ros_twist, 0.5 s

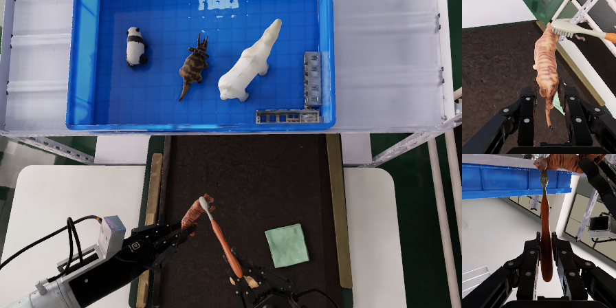R 386 58 342, 75 66 11, -64 75 -18, 13. L 434 166 257, 53 -70 -48, -52 -72 47, 23. Camera 446 8 895, 23 11 -97, 7 -99 -10

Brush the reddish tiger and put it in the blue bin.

right_twist: {linear: {x: 0.009, y: 0.032, z: 0.002}, angular: {x: 0.02, y: 0.04, z: 0.10}}
right_gripper: {position: 0.000}
left_twist: {linear: {x: 0.000, y: 0.000, z: 0.000}, angular: {x: 0.00, y: 0.00, z: 0.00}}
left_gripper: {position: 0.000}
